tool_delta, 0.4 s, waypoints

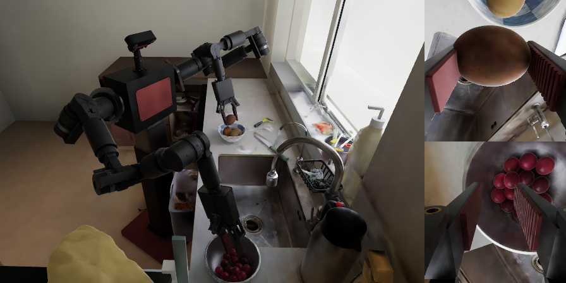R 64 695 445, 27 94 -21, -78 34 53, 31. L 97 661 1157, 25 96 -15, 87 -15 47, 55. Camera 824, 0 57 82, 100 0 0

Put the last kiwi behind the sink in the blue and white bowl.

R500500500500500500502 L559541527505532487496
